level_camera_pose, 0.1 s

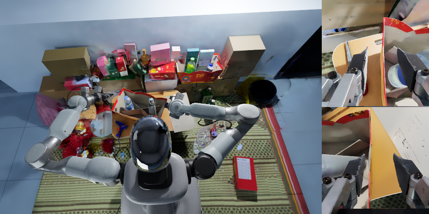R 33 1102 572, -14 87 48, 91 30 -28, 35. L -405 1101 681, 42 67 61, 91 -29 -30, 36. Camera 1599, -2 89 46, 100 2 0
R508776393486587548591530472035 L399775420542567561591471470036

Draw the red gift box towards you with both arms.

R508776393486587548592530473036
